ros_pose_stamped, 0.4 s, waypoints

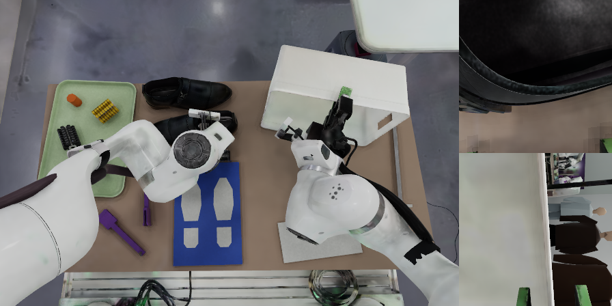R 583 -272 237, 92 -38 -13, 13 -3 99, 36. L 491 66 14, 17 0 -99, 0 -100 0, 82. Camera 305 3 847, 23 -1 -97, -2 -100 0
right_pose: {position: {x: 0.5831, y: -0.2715, z: 0.2365}, orientation: {x: 0.621, y: 0.426, z: 0.358, w: 0.552}}
right_gripper: {position: 0.0359}
left_pose: {position: {x: 0.4906, y: 0.0655, z: 0.0136}, orientation: {x: 0.996, y: 0.000, z: 0.085, w: 0.000}}
left_gripper: {position: 0.0821}

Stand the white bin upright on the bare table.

right_pose: {position: {x: 0.5831, y: -0.2715, z: 0.2365}, orientation: {x: 0.620, y: 0.426, z: 0.358, w: 0.552}}
left_pose: {position: {x: 0.4922, y: 0.0644, z: 0.0040}, orientation: {x: 0.996, y: 0.001, z: 0.087, w: 0.001}}
